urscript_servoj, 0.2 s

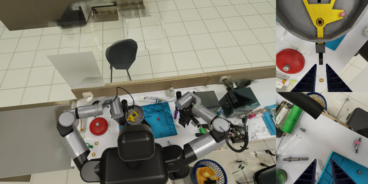R joints -68 -92 66 -106 -96 96 93, 250 -409 171, -37 -21 -91, -50 87 0, 29. L joints -107 56 -80 -111 104 82 66, 311 77 224, 1 -2 -100, -84 -54 1, 21. Camera -83 -35 1323, 50 -3 -86, -11 -99 -2
servoj([-1.1845, -1.5989, 1.1454, -1.8507, -1.6801, 1.6828, 1.6203]) # right
rq_move(183) # right
servoj([-1.8658, 0.9708, -1.3961, -1.9457, 1.8220, 1.4395, 1.1521]) # left
rq_move(203) # left

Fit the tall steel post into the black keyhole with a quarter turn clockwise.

rq_move(181) # right
servoj([-1.8737, 0.9736, -1.3899, -1.9395, 1.8332, 1.4497, 1.1590]) # left
